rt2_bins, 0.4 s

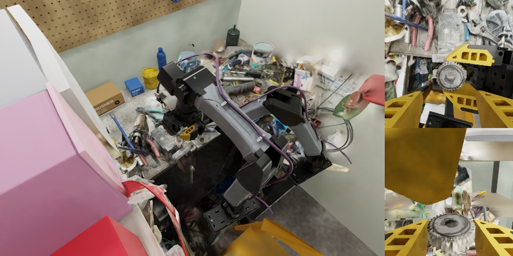R 292 282 229, -20 96 21, 98 21 -1, 44. L 280 282 282, 29 10 -95, 31 -95 0, 55. Camera -105 425 827, 52 -27 -81, -45 -89 0

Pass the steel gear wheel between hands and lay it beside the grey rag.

0 128 128 128 128 128 128 151 132 128 109 127 131 129 115
